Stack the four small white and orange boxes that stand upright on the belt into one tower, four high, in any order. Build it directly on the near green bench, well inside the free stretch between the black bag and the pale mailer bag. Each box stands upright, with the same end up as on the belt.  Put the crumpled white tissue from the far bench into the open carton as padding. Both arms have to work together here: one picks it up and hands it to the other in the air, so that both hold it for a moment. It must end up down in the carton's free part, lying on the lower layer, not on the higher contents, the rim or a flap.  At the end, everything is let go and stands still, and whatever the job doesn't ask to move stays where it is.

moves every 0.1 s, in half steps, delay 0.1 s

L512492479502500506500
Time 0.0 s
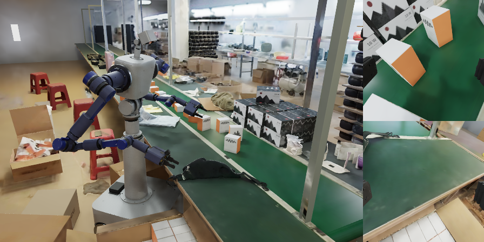C520 R496680568588536469478473406083e345667600 L548678776587538469456532416082e405655834

R499506503 L524482460503498514500
R499506503 L537472438506498521500
L548466421508496529500
L555462406507496531500
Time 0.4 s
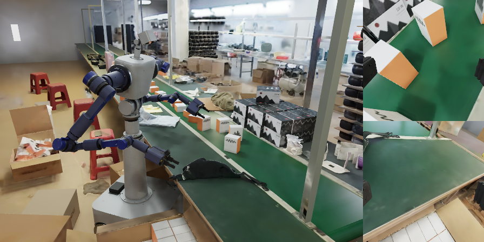C520 R496680568588536469479473406083e345667600 L554676765580554474452530417082e429667825

L561462397508496533500
L562464395508496535500
L562464393506496534500
L561470391506498534500
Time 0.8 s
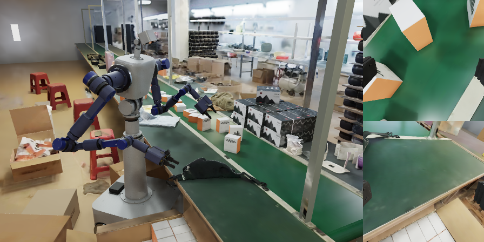C520 R496680568588536469478473406083e345667600 L564672747565574481448524418082e465676801

L563476390508498533500
L560482389506496536500
L559488392506496536500
L555498391506498536500
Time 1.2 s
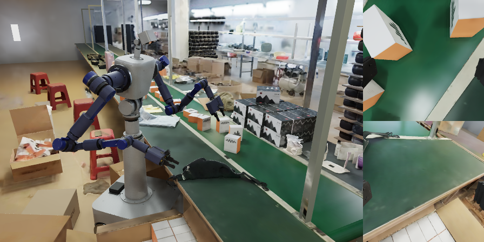C520 R496680568588536469478473406083e345667600 L578671722539591489445513417082e497660770

L557498392508498535500
L550504403508498533500
L545506412506498530500
L535502430504498522500
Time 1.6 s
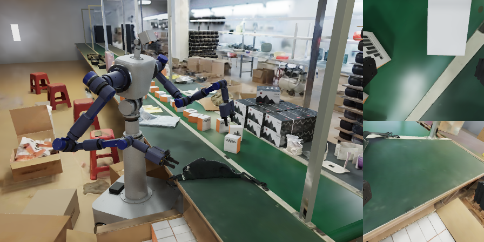C520 R496680568588536469478473406083e345667600 L588673704516599495445505417082e513642755

L526498448501500515500
L515496471
L503494490
L498496494
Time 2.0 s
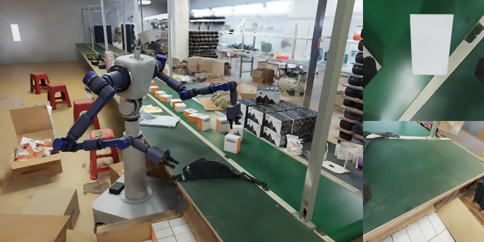C520 R496680568588536469478473406083e345667600 L593674696507600496445501417082e521628749

L498498494
L498498494
L498496494
L499496496
L499496496
L498496494
L498498494
L499498496
L499496496
L498496494
L495524491496500495500
L492550488495500491500
L488570491495500491500
L488582491492502490500
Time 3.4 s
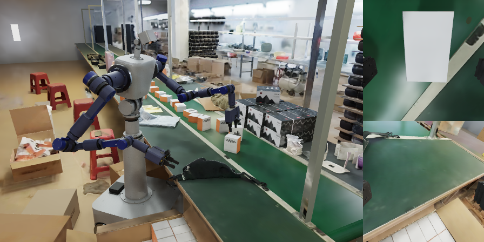C520 R496680568588536469478473406083e345667600 L591681695511599494445501417082e517633750

L492578494496502495500
L495572498
L499552498
L499538498
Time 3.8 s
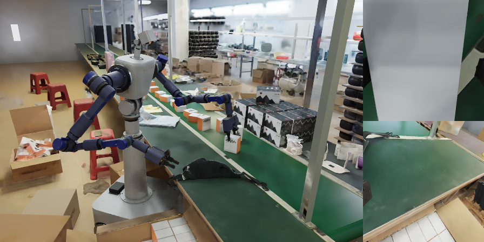C520 R496680568588536469478473406083e345667600 L590697693515599491444501417082e512641752

L499520498498500501463
L499506498498500501463
L499500498499500498476
L499498498499500498484
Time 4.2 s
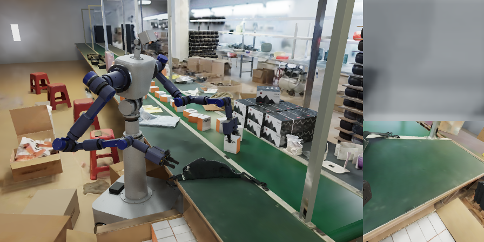C520 R496680568588536469478473406083e345667600 L590700694515598491444501417062e511642753

L499498496498500501484
L499498496498500501484
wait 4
L497474499
L496448499
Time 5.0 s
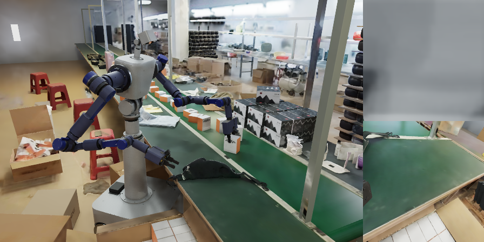C520 R496680568588536469478473406083e345667600 L590700694515598491444501417062e511643753

L470434506500514500490
L443428512500528500490
L419458516500540500490
L402490522502552499490
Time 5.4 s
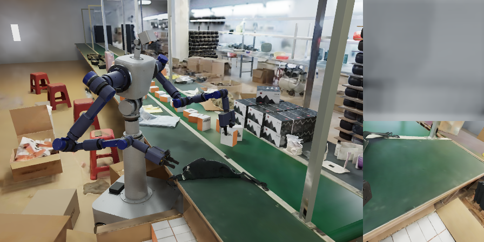C520 R496680568588536469478473406083e345667600 L582686696514598488432501426062e508646754

L396504524501556502490
L395504523501556502490e457550541
L398504524500556500490e462544541
L399506526501556502490
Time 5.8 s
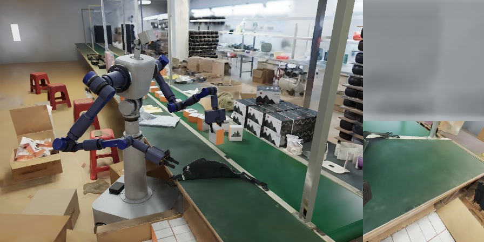C520 R496680568588536469478473406083e345667600 L560685699508598484407501462062e498657761

L396506524501556502490
L396504524500556500490
L398504524500556500490
L400504523501556502490
